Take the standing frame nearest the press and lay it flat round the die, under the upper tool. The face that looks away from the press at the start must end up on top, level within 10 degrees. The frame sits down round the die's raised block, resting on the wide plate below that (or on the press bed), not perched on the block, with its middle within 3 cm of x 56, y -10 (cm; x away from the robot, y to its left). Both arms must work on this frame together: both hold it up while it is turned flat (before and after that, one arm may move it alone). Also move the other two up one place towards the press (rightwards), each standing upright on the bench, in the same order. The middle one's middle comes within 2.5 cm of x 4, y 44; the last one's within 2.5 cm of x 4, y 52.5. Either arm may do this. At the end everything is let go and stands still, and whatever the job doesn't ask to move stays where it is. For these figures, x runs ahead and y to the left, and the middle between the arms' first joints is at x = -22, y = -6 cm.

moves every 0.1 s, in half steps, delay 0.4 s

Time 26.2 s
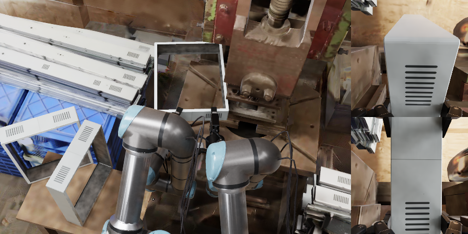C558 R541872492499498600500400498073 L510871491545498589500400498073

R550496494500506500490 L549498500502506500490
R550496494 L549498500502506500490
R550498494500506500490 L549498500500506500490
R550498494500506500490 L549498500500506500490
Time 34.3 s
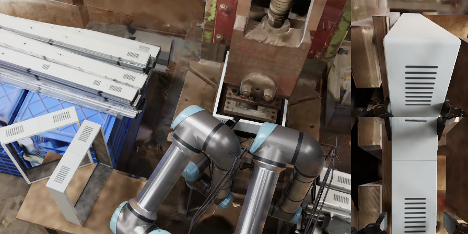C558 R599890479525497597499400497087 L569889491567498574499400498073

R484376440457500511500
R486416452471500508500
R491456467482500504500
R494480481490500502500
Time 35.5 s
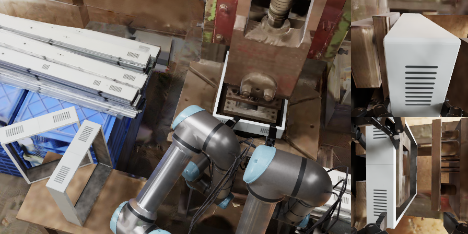C558 R596868467525523594505403523087 L569889491567498574499400498073

L494508489500500500515
L486510480
L480510473
L473508469
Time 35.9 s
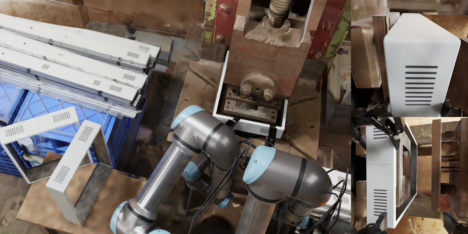C558 R596868467525524594505403523087 L569889491567498574499400498080

L469506468
L467504466
L467502466
L451472467487490498500
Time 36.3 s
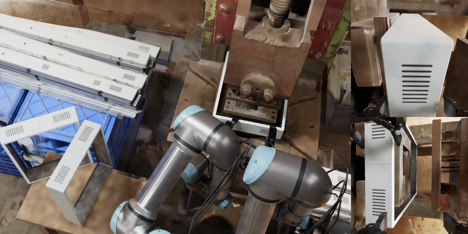C558 R596868467525524594505403523087 L568889489567497574499400498088

L436442468476480495500
L423410471465472489500
L414392470456466486500
L408382470452462485500
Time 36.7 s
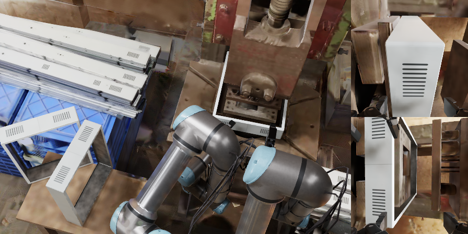C558 R596868467525524594505403523087 L564889485567498574499400498088

L404380468450462486500
L403378466450460486500
L401378465450460486500
L401378465450460486500
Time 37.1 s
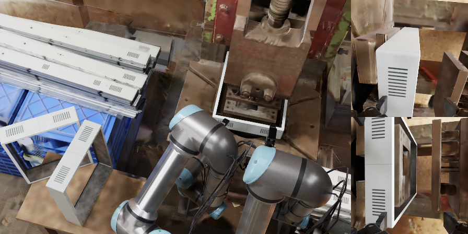C558 R596867467525524594505403523087 L556880482560505580495401510088

L399380463450460486500
L399380463450460486500
L399380463450460486500
L398378461450460486500
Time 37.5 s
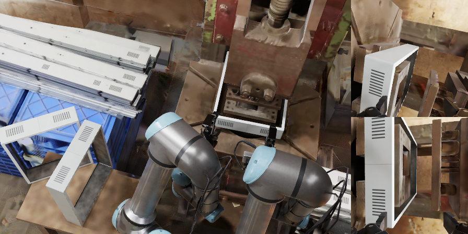C558 R596868467525524594505403523087 L545864478547519586485405529088

L398374461450458486500
L394370460448458484500
L392366459448456484500
L411394465459466488500
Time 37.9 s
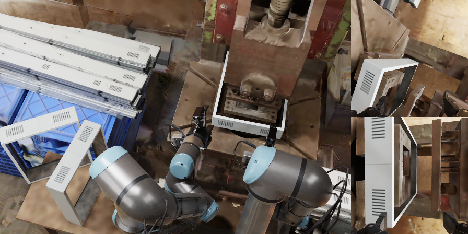C558 R596868467525524594505403523087 L534850475535534587474414544088

L411392465459464488500
L413392464457466488500
L433416473467472490500
L451442479476480493500
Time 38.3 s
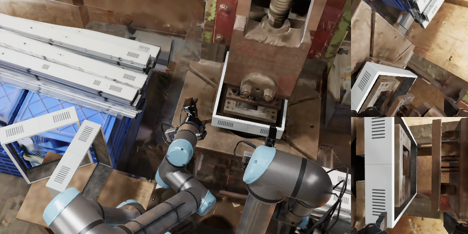C558 R596868467525524594505403523087 L524836471524549584462425554088

L471466486485488497500
L484484493491494498500
L491494496
L496498499
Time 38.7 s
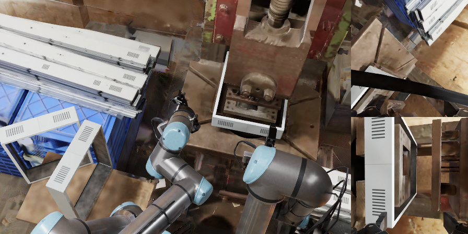C558 R596868467525524594505403523087 L515825468516560578452436559088

hold
hold
hold
hold
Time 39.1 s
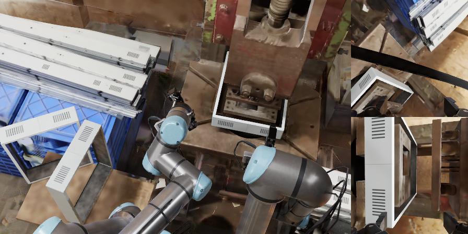C558 R596868467525524594505403523087 L512821467514564575448440561088

hold
L494504501
L475510507495496505500
L446520513489490508500
L408532521482484512500
L370544524472478514500
L331556522464470513500
L296566513456466513500
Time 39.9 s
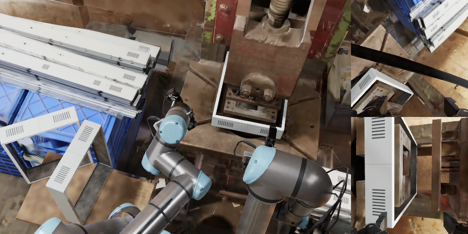C558 R596868467525524594505403523087 L511821467513565575447441561088

L265574499449460508500
L243578479445456503500
L298562478457466500500
L287562457456464495500
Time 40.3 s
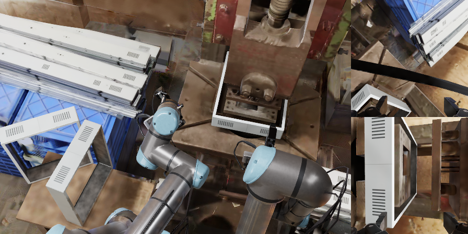C558 R596868467525524594505403523087 L497826469503573568445444562088

L283562438455462489500
L266566415453458481500
L314552425462466483500
L315552411465464477500
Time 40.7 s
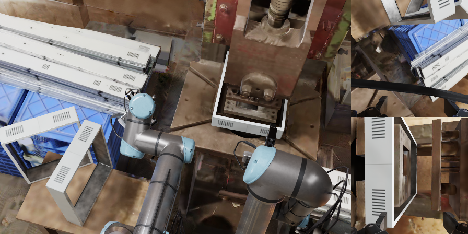C558 R596868467525524594505403523087 L469834469491585551436456563088

L322550397468462474500
L321550383469460469500
L330546377471460467500
L351540381477462468500
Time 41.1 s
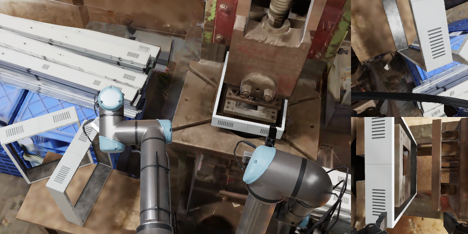C558 R596868467525524594505403523087 L443841461489594533424471558088

L379532396482468473500
L412522420487476478500
L445514448493484485500
L469508469496492493500
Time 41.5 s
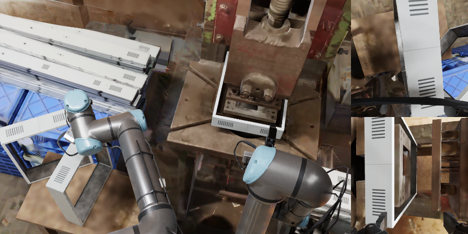C558 R596868467525524594505403523087 L422847448496598519413487548088

L485504485
L493502493
L497502496
hold
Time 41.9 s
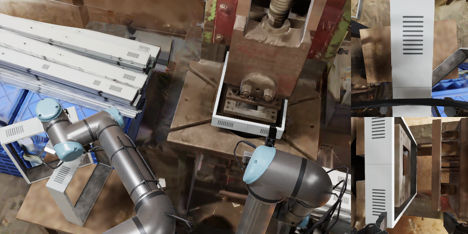C558 R596868467525524594505403523087 L410850438504599513407499538088

hold
hold
hold
L504512497
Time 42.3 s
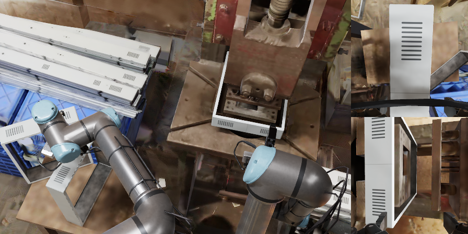C558 R596868467525524594505403523087 L409851436505599513407500537088

L507522494
L511530492
L513532491
L511526492
L507526494
L505524497
L502524500
L502524500
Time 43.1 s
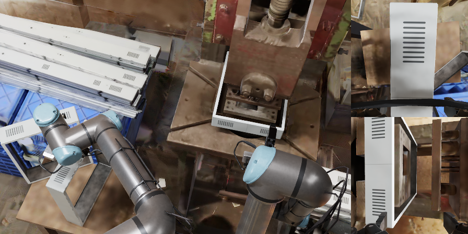C558 R596868467525524594505403523087 L410854435505599513407500537088

L500524500
L500522500
L500520500
L500518500
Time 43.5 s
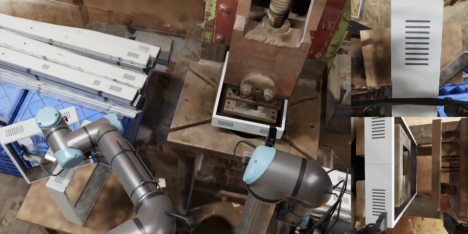C558 R596868467525524594505403523087 L411857435505599513407500537088

L500514500
L500510500500498500468
L500508500500498500468
L500504500500498500468
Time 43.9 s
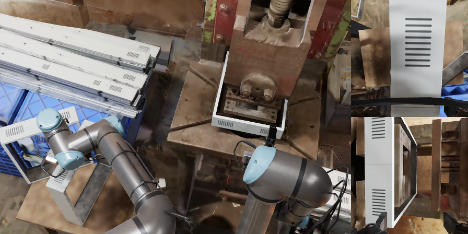C558 R596868467525524594505403523087 L411860435505599513407500537088

L500504500
L500502500500500498476
L500502500500500498483
L500486500500500498483
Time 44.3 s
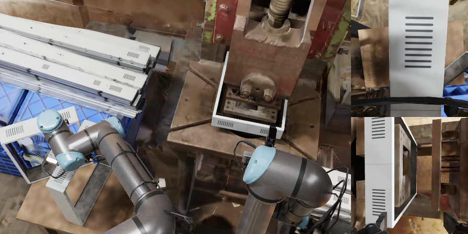C558 R596868467525524594505403523087 L411861435505599513407500537084

L500468500500500500483
L502468500
L500472502
L500480502
L500488502
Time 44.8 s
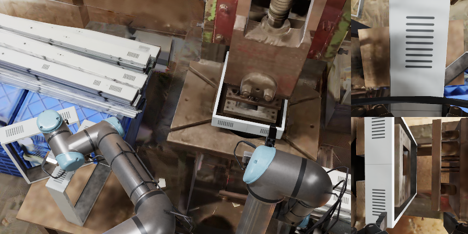C558 R596868467525524594505403523087 L411861435505599513407500537073

L500492502
L500492502
L500494502
L500496502
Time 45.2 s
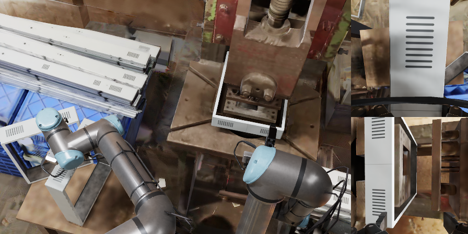C558 R596868467525524594505403523087 L411858434505599513407500537073

hold
hold
hold
L545496493
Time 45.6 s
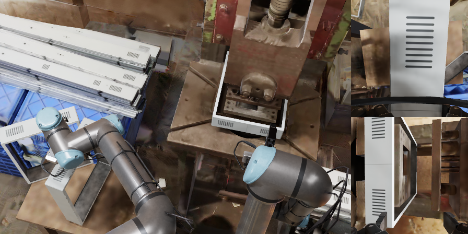C558 R596868467525524594505403523087 L411858435505599513407500537073

L627500474
L665504460
L645508462
L602508469
L557508480
L528506488
